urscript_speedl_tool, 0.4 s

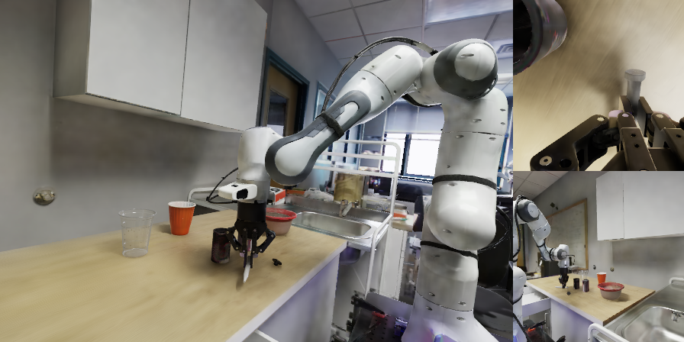R 5 276 632, 3 100 -1, 100 -4 -7, 12. Camera 464, 1 6 100, 100 -9 0

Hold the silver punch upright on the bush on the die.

speedl(in_tool([0.000, 0.000, 0.040, 0.00, 0.00, 0.00]), a=5)
rq_move(255)
